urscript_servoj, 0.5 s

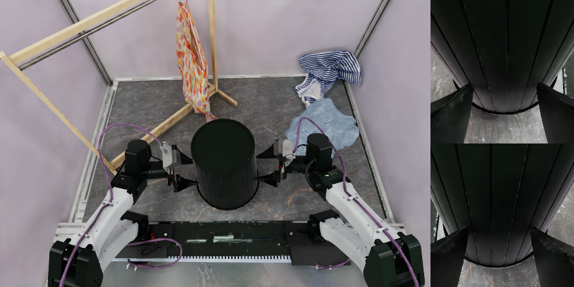R joints 16 50 24 2 -65 -26, 181 -102 182, 13 98 -17, 99 -12 8, 71. L joints -14 47 22 -2 64 26, 177 111 165, 16 -96 -21, -99 -17 -1, 71. Camera -178 7 963, 50 4 -87, 0 -100 -4
servoj([0.2736, 0.8814, 0.4211, 0.0306, -1.1306, -0.4562]) # right
rq_move(38) # right
servoj([-0.2427, 0.8250, 0.3859, -0.0413, 1.1144, 0.4513]) # left
rq_move(39) # left

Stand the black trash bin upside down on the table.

servoj([0.2798, 0.9017, 0.3053, 0.0796, -1.1758, -0.5114]) # right
rq_move(44) # right
servoj([-0.2877, 0.8367, 0.2666, 0.2002, 1.1712, 0.3858]) # left
rq_move(44) # left
